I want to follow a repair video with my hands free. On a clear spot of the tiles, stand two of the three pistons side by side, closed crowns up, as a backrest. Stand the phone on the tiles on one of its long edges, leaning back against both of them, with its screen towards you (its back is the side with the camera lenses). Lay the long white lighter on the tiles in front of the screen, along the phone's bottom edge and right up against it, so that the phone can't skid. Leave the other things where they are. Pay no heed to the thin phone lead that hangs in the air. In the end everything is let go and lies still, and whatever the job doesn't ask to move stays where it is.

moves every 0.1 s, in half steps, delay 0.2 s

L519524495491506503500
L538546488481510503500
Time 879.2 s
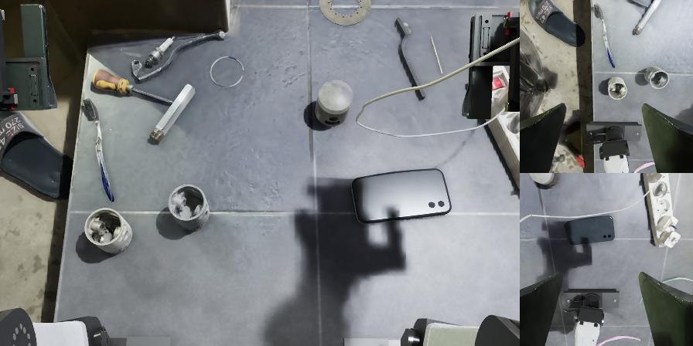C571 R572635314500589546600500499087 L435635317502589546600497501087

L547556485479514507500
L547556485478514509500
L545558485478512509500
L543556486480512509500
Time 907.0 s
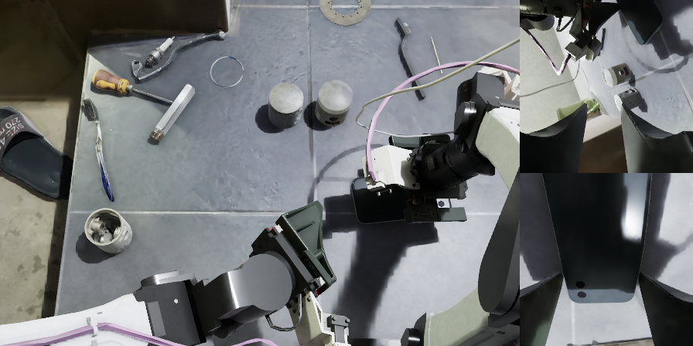C571 R569711311469595497489500599087 L523675292573544552463590476038

R501500506500498498488
R499500504500498498488
R502500502500498498488
R502486511505498497490
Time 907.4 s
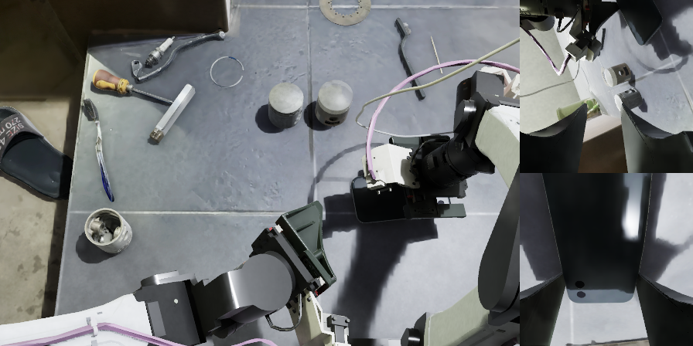C571 R569711312469595497489500599079 L523675292573544552463590476038

R505472519509498495490
R482454524504504503490
R459436528498512510490
R462444524500512510490
R448448520497518518490
R436446510488522522490
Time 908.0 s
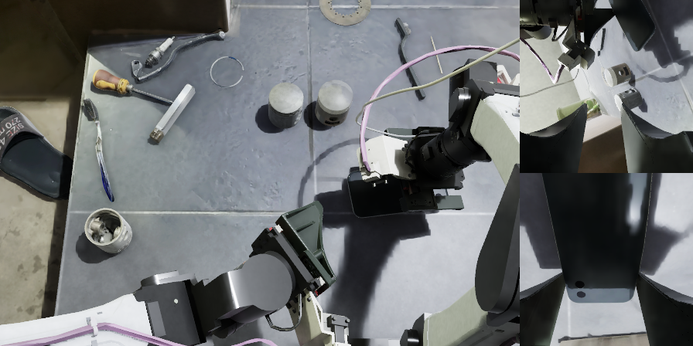C571 R566707314469595495488501599079 L523675292573544552463590476038

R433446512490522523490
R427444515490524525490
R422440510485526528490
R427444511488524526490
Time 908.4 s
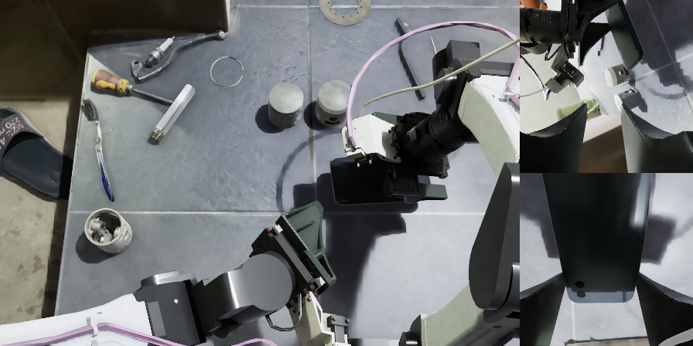C571 R558701315463592491494508600079 L523675292573544552463590476038

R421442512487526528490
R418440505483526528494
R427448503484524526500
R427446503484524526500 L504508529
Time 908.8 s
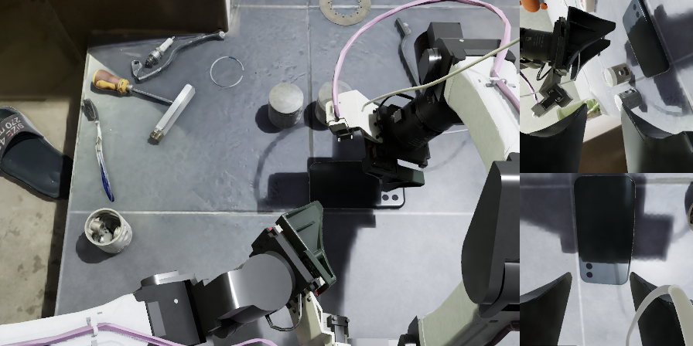C571 R547694317453587487501515599066 L523675292573544552463590476038

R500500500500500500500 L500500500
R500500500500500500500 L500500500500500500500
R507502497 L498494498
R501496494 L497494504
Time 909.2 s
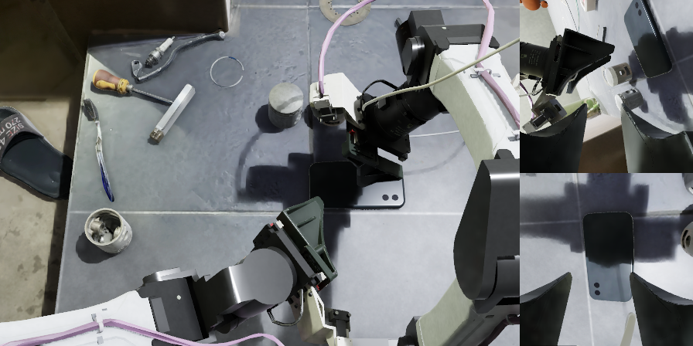C571 R540691317446583485506521598066 L523675294573544553464590476038

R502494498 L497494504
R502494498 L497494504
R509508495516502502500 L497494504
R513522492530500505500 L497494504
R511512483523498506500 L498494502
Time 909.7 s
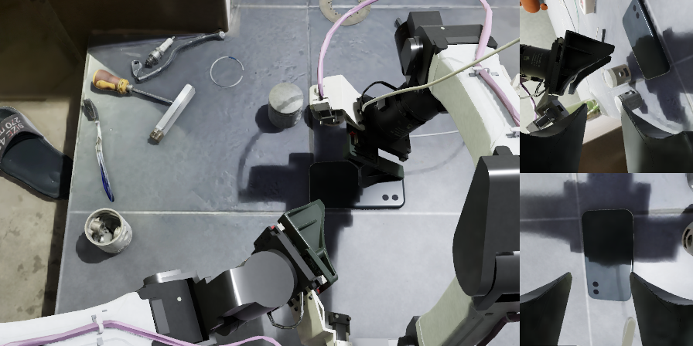C571 R540692317447584485504520598066 L524675293573544552463590476038

R513500484525498506500 L498494502
R511502494529498507500 L498496502
R510506487529498507500 L500498500
R506498489519498507500
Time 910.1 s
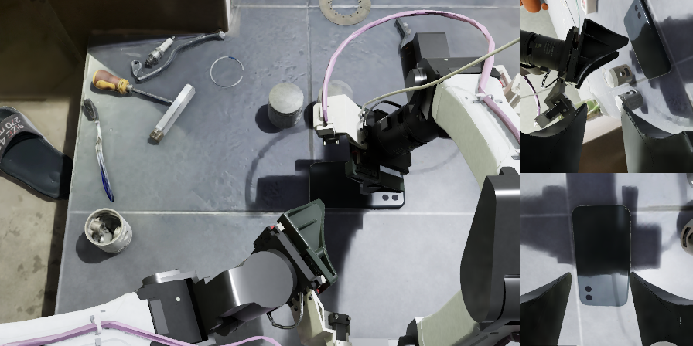C571 R542697316447585494503509600066 L524675293574544552463590476038

R504496488517498507520
R503498494519500507520
R503498492521500507512
R504498490521500509500
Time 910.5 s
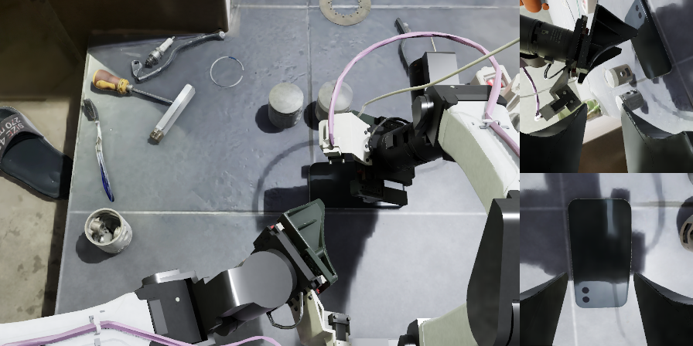C571 R543700315446584502501498600075 L524675293574543552464590476038

R504498490519498509500
R501496492515498508500
R499490496511500506500
R496486497507500505500
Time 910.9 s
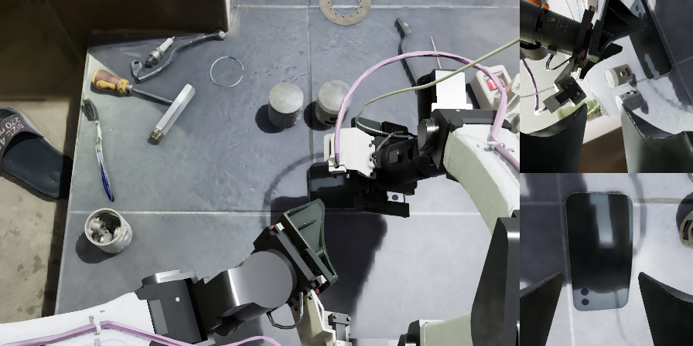C571 R544703314445583510501489599086 L524675293574543552464590476038

R496486497507502505500
R496486497505502505500
R497486495505502505500
R498488498503502505500
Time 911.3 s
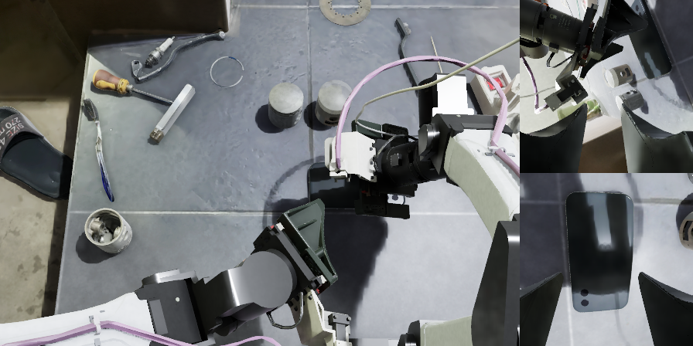C571 R545703314445582512500486599086 L524675293574543552464590476038

R498494498
hold
hold
hold
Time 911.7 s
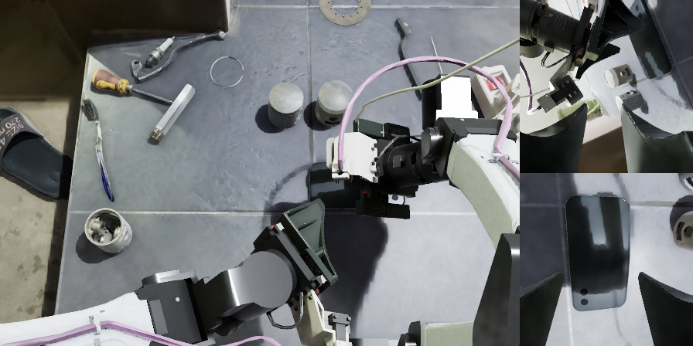C571 R544701314443581514501484599086 L524675293574543552464590476038

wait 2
R500516500
R498530500
R498528500
R498532498
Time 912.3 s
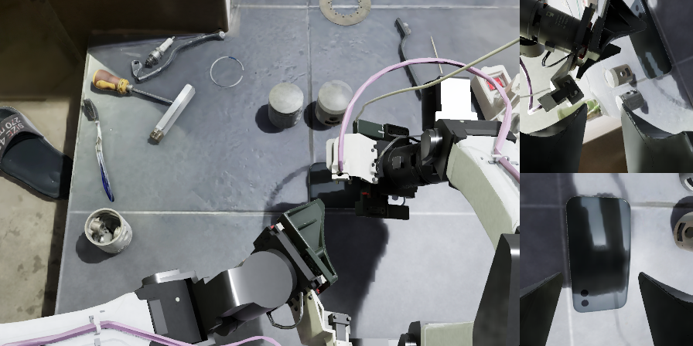C571 R544702314443581515501483598086 L524675293574543552464590476038

R498532498
R497532495494502501500
R497528495
R498524498
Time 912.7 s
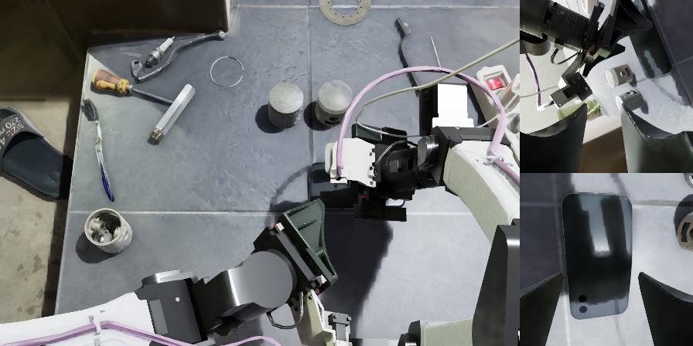C571 R544706315443581516501482598086 L524675293574543552464590476038

R498520498494500501500
R498516500492500501500
R497514504488500500500
R499512508486500500500
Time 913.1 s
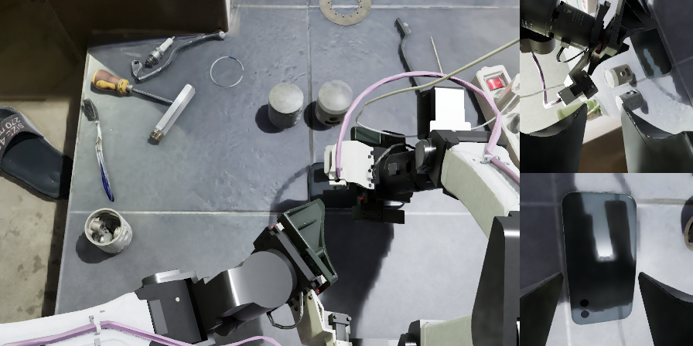C571 R544708314443581515502483599086 L524675293574543552464590476038

R500510512484500499500
R500510514484500499500
R500510512482500499500
R498510512482498499500
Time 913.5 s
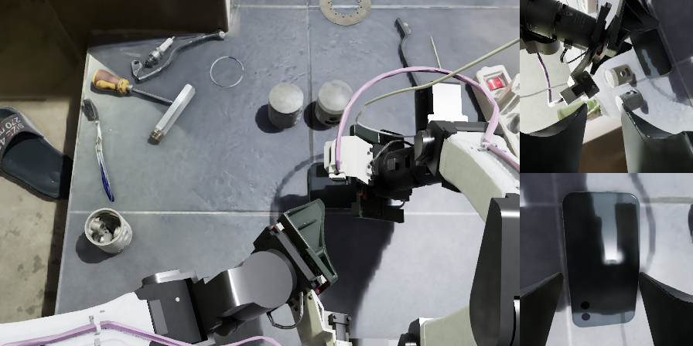C571 R544709314442581510502490599086 L524675293574543552464590476038

R500508512488498500500
R500506512494498499500
R498504512
R500504512
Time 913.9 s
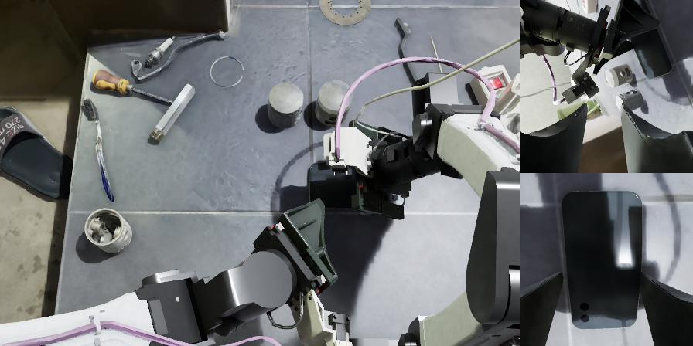C571 R544710314442581503502498600086 L524675293574543552464590476038

R500504512
R498504512
R500504510
R501504506
R501504504
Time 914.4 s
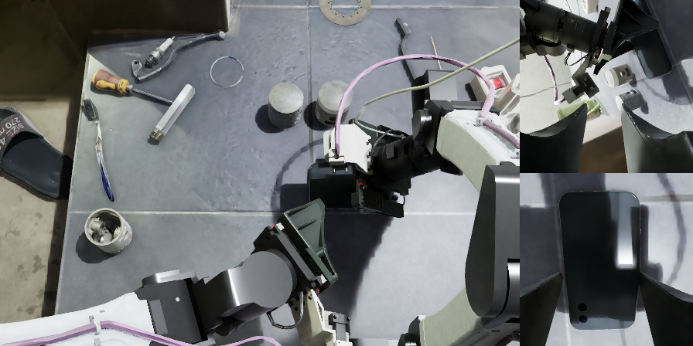C571 R544710315442581502502500600087 L524675293574543552464590476038

hold
hold
R504504501
R504502501
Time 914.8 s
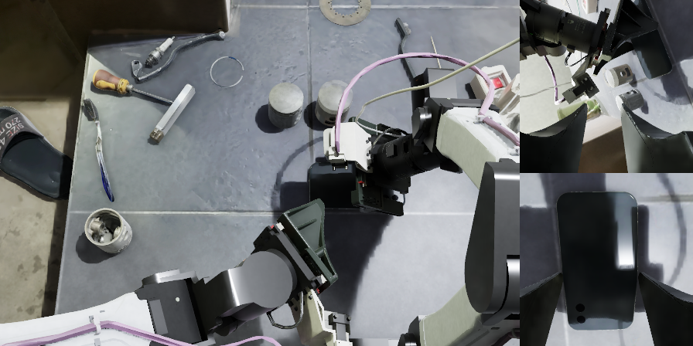C571 R544710316442581502502500600087 L524675293574543552464590476038

R502502500
R502502500
R504502499
R504502501
hold
R502502498500500498475
R502502498500500498475
R502502498500500498484
R502502498500500498484
R502502498500500498484
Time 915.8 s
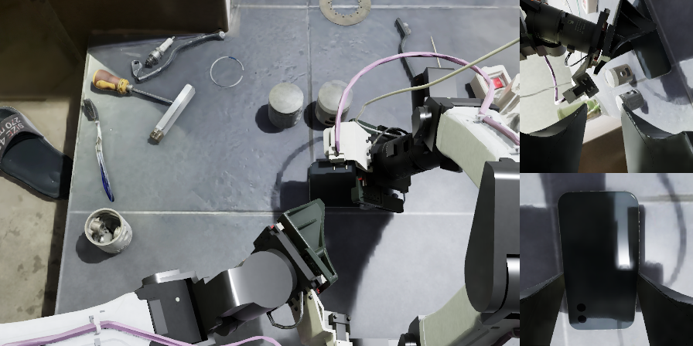C571 R544710316442581502502500600079 L524675293574543552464590476038

R501492496500502500490
R501482496
R501472496
R500462498502504502490
R498464500
R493464505505502505490
R491466509507502507490
R490466511507502507490
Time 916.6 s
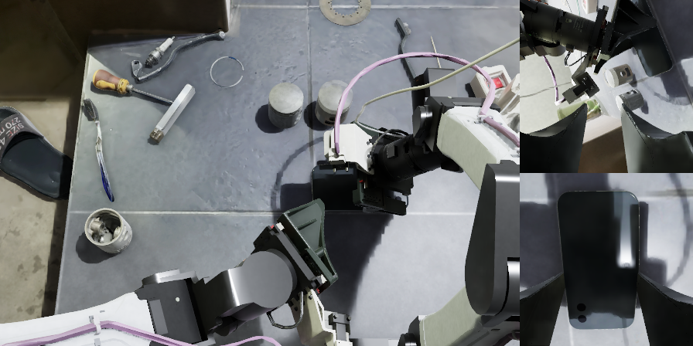C571 R545710314444583500502502600079 L524675293574543552464590476038

R490466511507502507490
R490466511507502509490
R490470513507502509490
R490478511505502509490
R489486504503502507490
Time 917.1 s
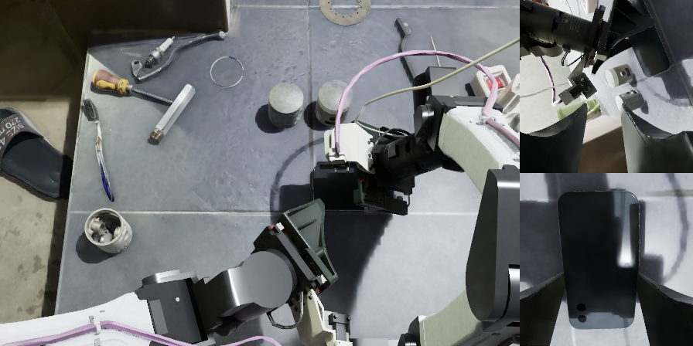C571 R545708314444583501502501600079 L524675293574543552464590476038

R492494501
R496496499
hold
hold
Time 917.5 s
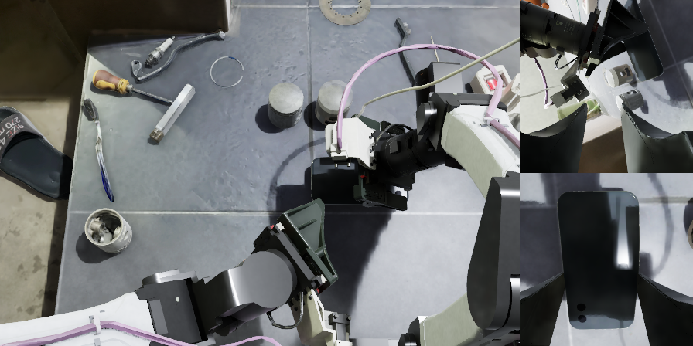C571 R544705316442581503502498600079 L524675293574543552464590476038

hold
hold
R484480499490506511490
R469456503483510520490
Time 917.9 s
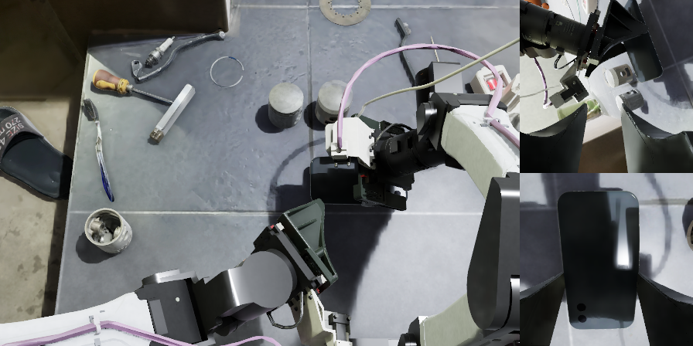C571 R544705316441581503503498600079 L524675293574543552464590476038

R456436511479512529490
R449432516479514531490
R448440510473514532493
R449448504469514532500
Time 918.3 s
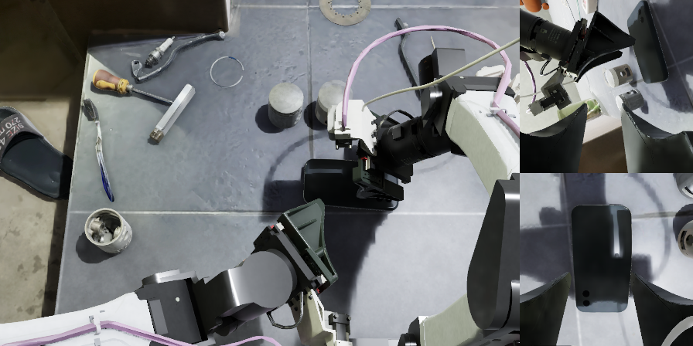C571 R540696316434575500508506600065 L524675293574543552464590476038

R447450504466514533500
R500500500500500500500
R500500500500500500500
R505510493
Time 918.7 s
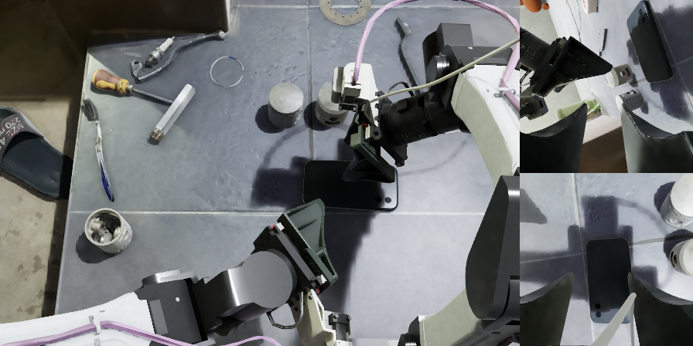C571 R534685318423563498514519597062 L524675293574543552464590476038

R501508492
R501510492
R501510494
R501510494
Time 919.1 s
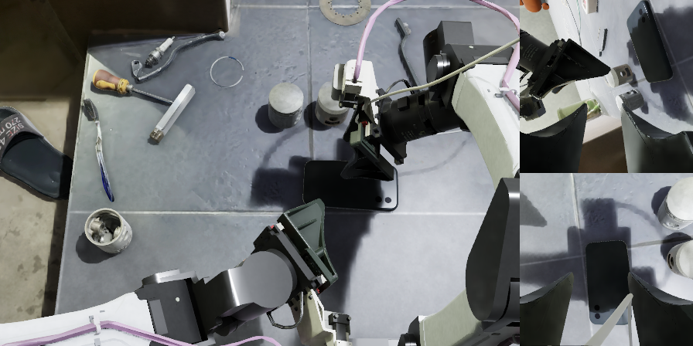C571 R533685318423563499514518597062 L524675293574543552464590476038

R512532488508494485500 L503528509490492488500
R525556484522492475500 L503556517481486479500
R536570477528490466500 L495590517473482480500
R539570474524490465500 L480616513467482489500
R534564477517492466500 L478608509469486491500
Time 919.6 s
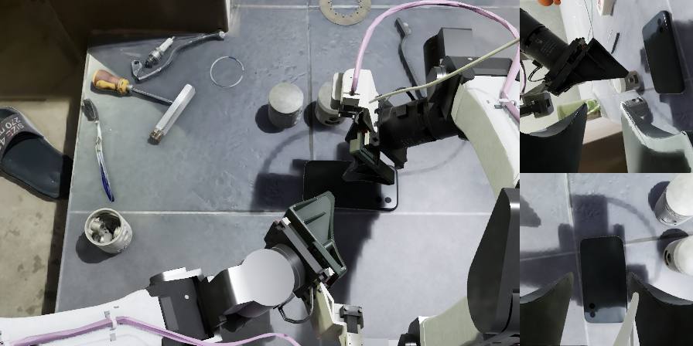C571 R535688318426567504513509599062 L527674295577534554477594473038

R525548480510494475500 L479578503476490496500
R521542481507494479525 L478568501480492499515
R521540485509494481525 L482560499482494497515
R519540485509494481514 L480562499484494498509
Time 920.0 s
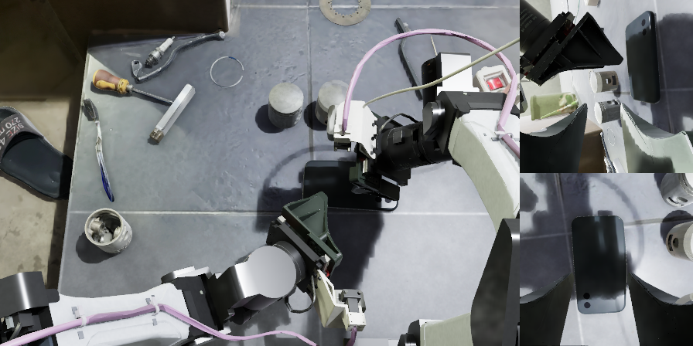C571 R539695316434575510511497599067 L527684298575534557487591461041

R517536484507494483500 L478564497484496499500
R514532486507494483500 L478558497486496502500
R514532486506494485500 L478554497486496502500
R514532486504494485500 L478552497486498502500
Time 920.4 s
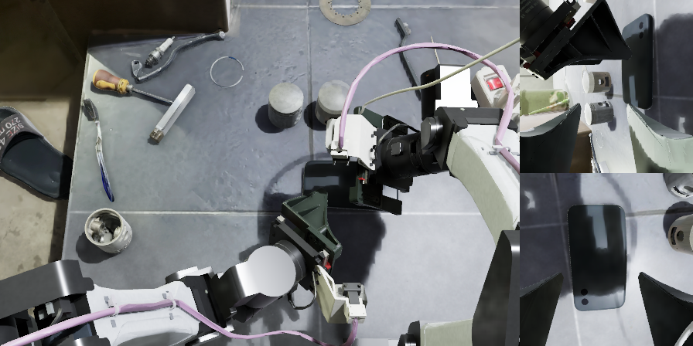C571 R541698315438578513510491599087 L528687299575532558494590457052

R514532486504496485500 L478552497488498502500
R510528487504496486500 L479548493489500504500
R508522487502496490500 L479542491491500507500
R506520489499496492500 L477536490493502507500
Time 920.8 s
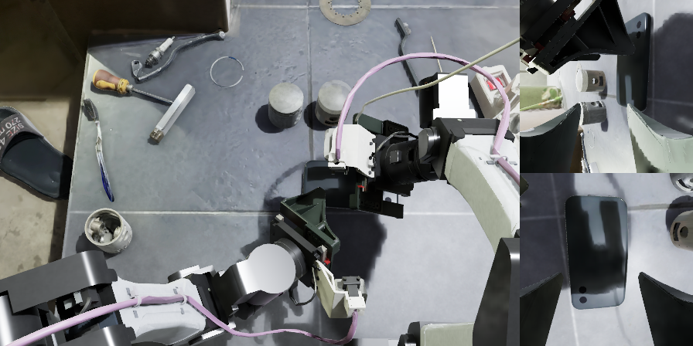C571 R542700315442580516508486599087 L528690300575532559499589454052

R506518491499496494500 L479532491493502507500
R506518491497498493500 L477534490493502507500
R506518489497498493500 L477534490493502507500
R504516490499498494500 L483526491495502507500
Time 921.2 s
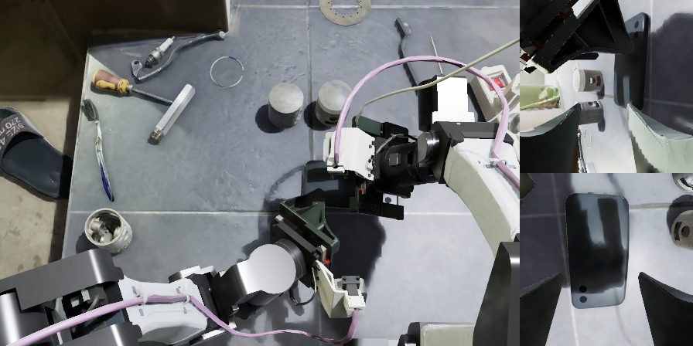C571 R543701314443580516507485599087 L527692300574532558499588452052

R503512494 L493514495
R503506496 L498506498
L496504499
L496504499
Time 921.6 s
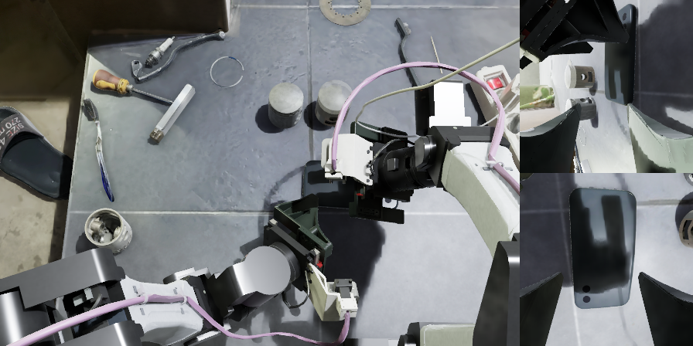C571 R543703313445582515506485599087 L525695299574535557497587450052

L498504500
hold
hold
hold
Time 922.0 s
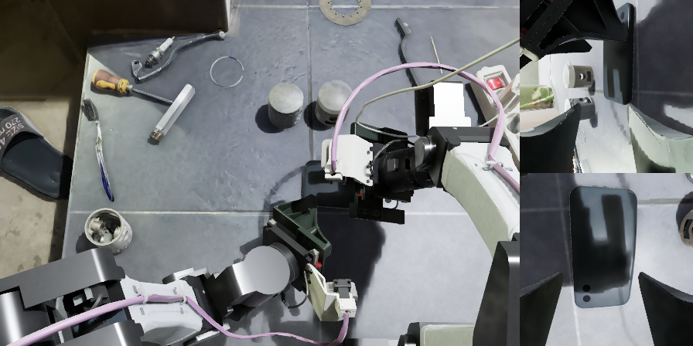C571 R543703313445582515505485599087 L525696299574536557496586450052

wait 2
R497508506
R496518512500502502500
R497528506
R497534495494502501500
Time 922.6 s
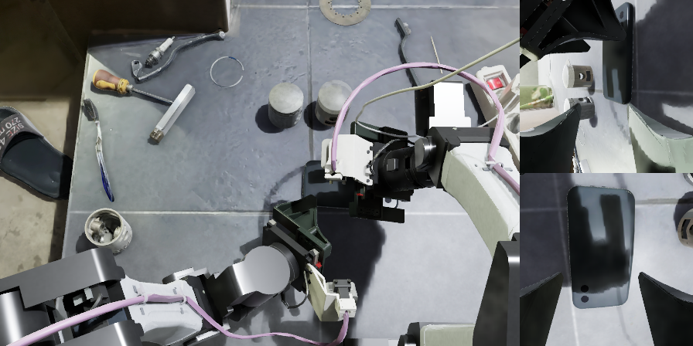C571 R543703314445582517505483598087 L525696299574536557496586450052

R497528491492502501500
R497522493494502501500
R499518496494502501500
R499516496492502501500
